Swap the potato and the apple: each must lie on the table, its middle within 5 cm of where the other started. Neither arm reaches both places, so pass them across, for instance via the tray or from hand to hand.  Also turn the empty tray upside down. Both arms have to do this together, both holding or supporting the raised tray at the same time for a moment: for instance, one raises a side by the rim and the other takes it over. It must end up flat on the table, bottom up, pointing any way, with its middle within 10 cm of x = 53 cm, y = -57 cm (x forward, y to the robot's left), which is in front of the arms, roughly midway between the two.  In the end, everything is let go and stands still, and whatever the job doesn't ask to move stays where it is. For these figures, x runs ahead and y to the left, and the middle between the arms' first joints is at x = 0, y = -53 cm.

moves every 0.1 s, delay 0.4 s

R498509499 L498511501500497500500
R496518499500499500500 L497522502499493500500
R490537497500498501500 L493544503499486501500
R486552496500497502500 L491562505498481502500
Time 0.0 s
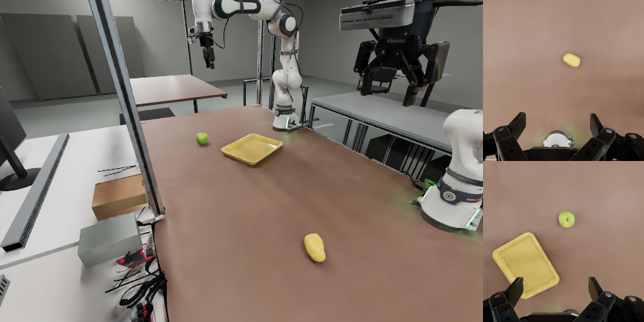C531 R455545581508600500462503592085e559488629 L571534358509599505458500591085e675488394

R482569495500496502500 L491579508498476502500
R481580495500495502500 L492589511498473502500
R480585495500495503500 L494593512498472502500
R480586496501494503500 L494593512497471503500
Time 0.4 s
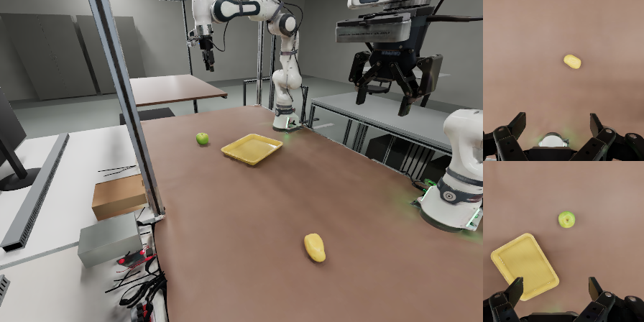C531 R453555580507600500461503592085e557489629 L568547358508600505446500584085e675488394

R480584496501494503500 L492593511497470503500
R479583496501494503500 L491592510497470503500
R478582496501494503500 L489592509497471502500
R477582496501494504500 L488593508497471502500
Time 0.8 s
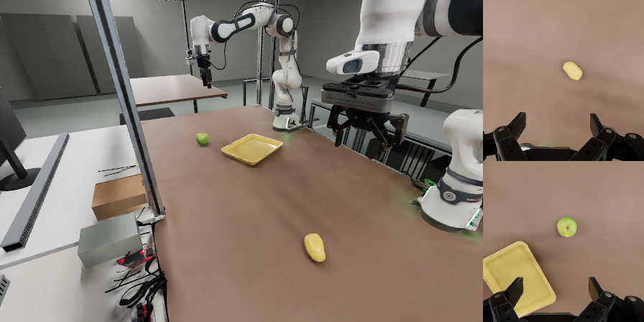C531 R448578578506600499458503591085e552490626 L565572360506600505426501568085e674488394

R477582496501494504500 L487593507496471501500
R477582496501494504500 L486593506496471501500
R478573496501494503500 L486585506497473501500
R480565497502495503500 L486577505497476502500
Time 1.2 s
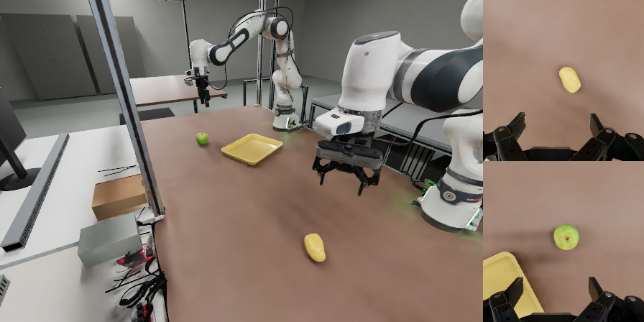C531 R442604577504600499454503589085e543495622 L563601363503600504409501542085e667490392

R482547497501496502500 L488558502497481502500
R484532497501496502500 L491541500497486501500
R485515497501497502500 L494520497497492501500
R487503497501497502500 L495505496497496501500
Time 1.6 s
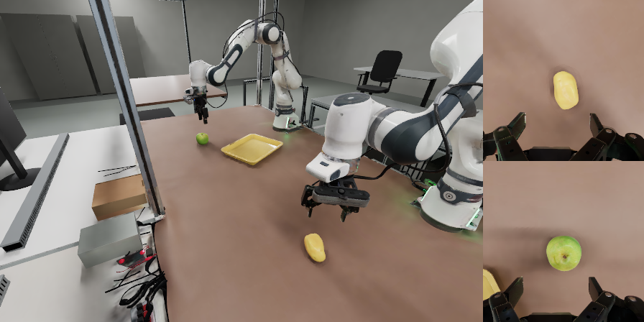C531 R438628576502600499450502587085e532502617 L559629366501600503401501514085e655495389

R489498498501498502500 L495497495497498501500
R491496499501498502500 L495494495498499501500
R492497500501498502500 L496495496
R493498500501498502500 L497495496
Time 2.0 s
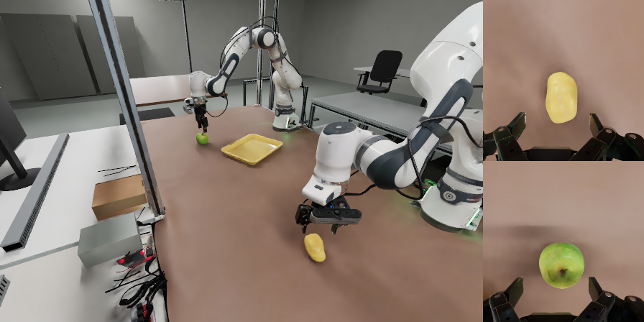C531 R436637575502600500449501586085e527506615 L558640367501600502400501502085e648500387

R494499500 L498496497
R496500499 L499497498
R497501499 L500498500
R498502499
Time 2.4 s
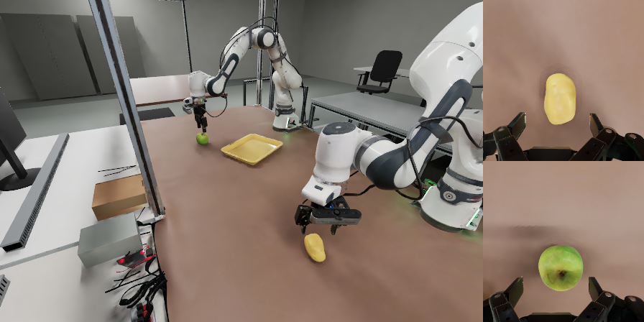C531 R434636575501600500448500586085e527506615 L557640366500600501400500502085e648500387

R499502499
hold
hold
hold
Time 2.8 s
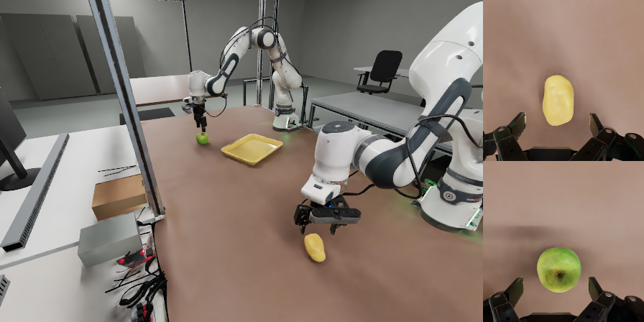C531 R433636575500600501447499585085e527506615 L557639366500600500400500502085e648500387

hold
hold
R498508501 L501506496
R496518501 L500513492500500501500
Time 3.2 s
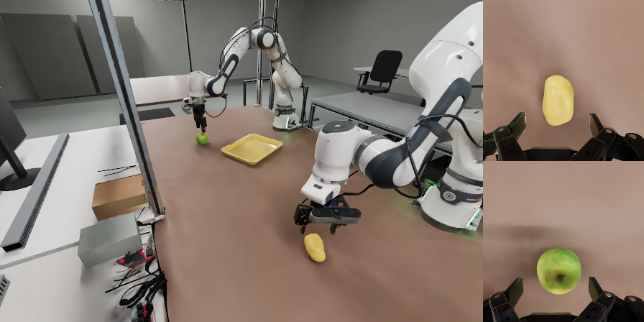C531 R433637575500600501447499585085e526507614 L557639366500600500400500502085e647500387

R496529501 L500525492
R497537500 L500536494
R498540500 L499545497
R498540499 L498549499
R498533499 L497545499
R498526499 L496539499
R498515500 L495526498
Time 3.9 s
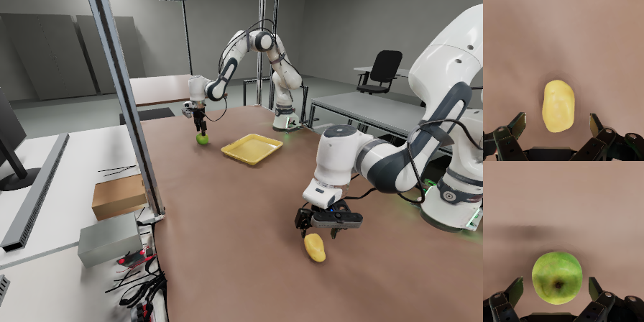C531 R433646575500600501448499585085e523511613 L557644364499600500400499501085e645502386

R498506500 L494516498
R498500500499500500460 L493509498499500500460
R499497500499500500460 L493507498499500500460
R500497501499500500460 L493507498500500500460
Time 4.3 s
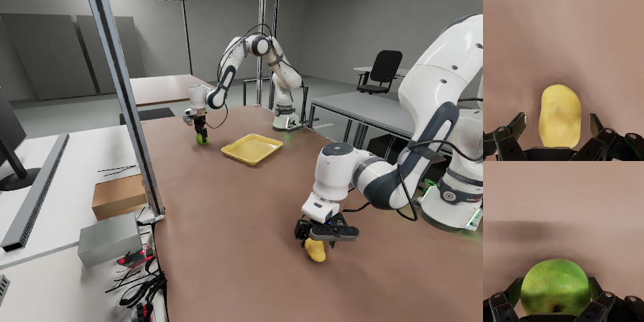C531 R433656575500600501448499585085e519516611 L558655364499600500400499502085e640506385

R501498501499500499460 L494507499500500500460
R501498501500500499460 L495507498500500500460
R501498501500500499460 L496508499500500500460
R502499501 L497507499500500500460
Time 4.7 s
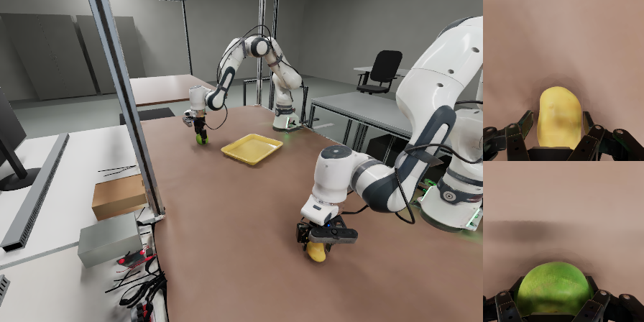C531 R432656575500600500448500585077e518517611 L558655364499600500400499502056e639507385

R502499501 L497507499500500500460
R502499501 L497507499
R502499501 L497507499
R502499500 L497507499
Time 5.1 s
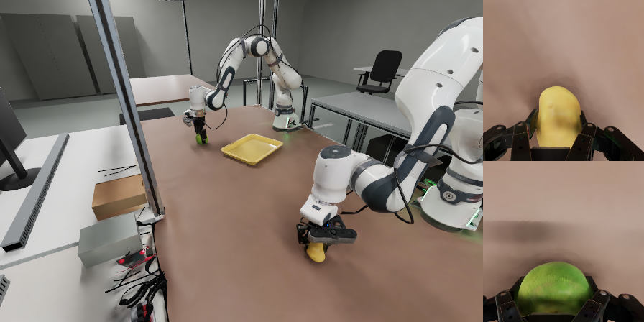C531 R432656575500600500448500585077e518517612 L557655364499600500400499502054e639507385

R502499500 L497507499
R501489500 L498501499
R501479500 L498494499
R504459498 L498480500
R508442496 L499467501
R525438488 L499454508
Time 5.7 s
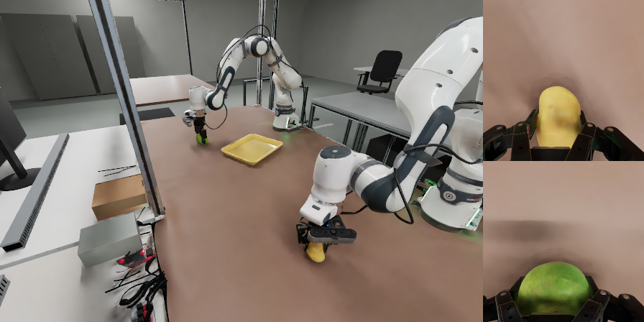C531 R432656575501600500448500585077e518516612 L557655364499600500400499502054e639507385

R541441480 L500444516501502499490
R564461470 L496447531501504499490
R581479463 L493455544501505499490
R591492460 L488471558502507498490
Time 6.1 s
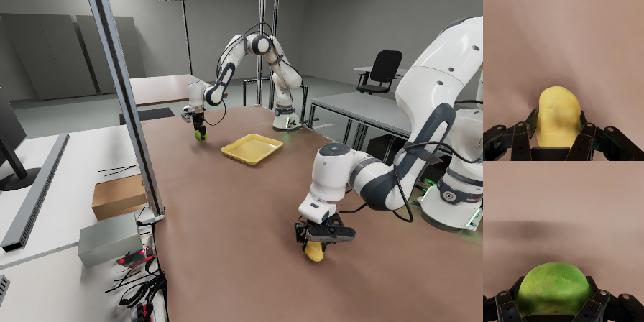C531 R432644574501600500447500585077e522511613 L555651363498600499400498502054e641505386

R592497460500503502490 L484484565502508498490
R589498462500503503490 L481493568502508498490
R586496464500503504490 L479497567501508498490
R584495465500503504490 L477500564501508498490
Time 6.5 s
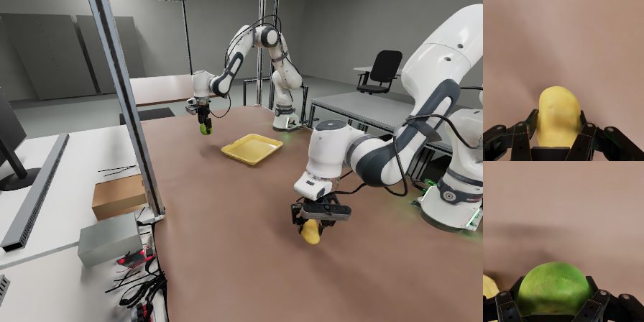C531 R449635562503600500446502584077e533503613 L551638373497600498400498507054e645501390

R582494465500503504490 L475501563500509498490
R581494465500502504490 L474502562500509498490
R579494465500502504490 L473501562500509498490
R578495465500503505490 L473501562500509497490
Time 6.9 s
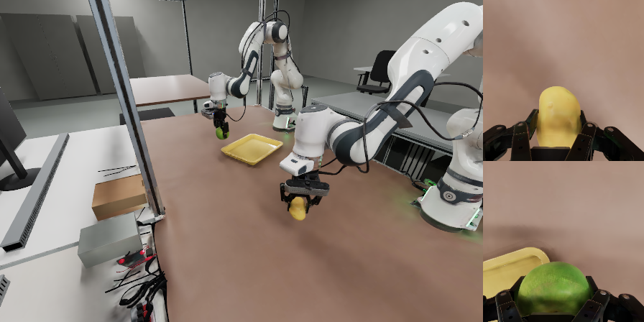C531 R475635546504600500446502584077e543498611 L545635394497600500401497516054e644502395

R578495465500503505490 L473501562500509497490
R578496464499503504490 L472501563500509498490
R577496463499503504490 L471501563500509498490
R575496463499502504490 L471501563501508498490
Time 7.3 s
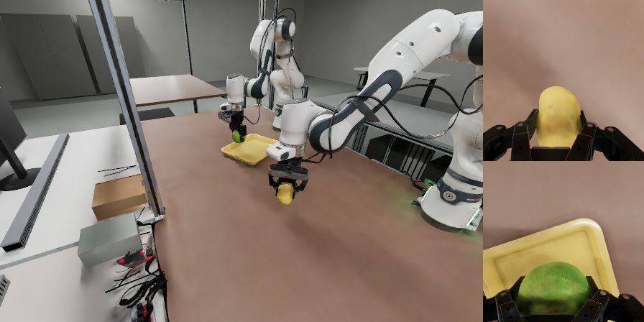C531 R500635532504600500446502584077e551495608 L537636414497600500403498526054e639506401

R574497462499502504490 L471501563501508498490
R574497459498503504490 L470501562500508498490
R573498456498503503490 L470502562500509498490
R573500453499503503490 L472507557500508498490
